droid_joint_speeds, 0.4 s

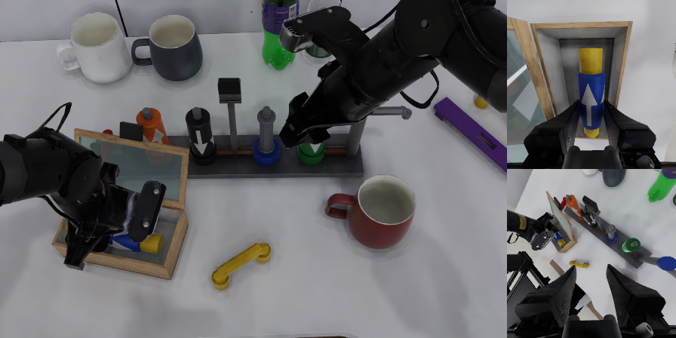R joints 28 100 -83 24 61 -22, 327 -59 221, 11 47 -88, 65 -70 -29, 49. L joints -23 99 -46 10 37 72, 265 216 44, 7 6 -100, -98 20 -5, 36. Camera -23 -13 719, 50 3 -86, 2 -100 -2

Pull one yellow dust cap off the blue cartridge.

[0.00, 0.00, 0.00, 0.00, 0.00, 0.00, 0.50, 0.00, -0.14, -0.08, -0.04, 0.20, 0.05, 0.78]
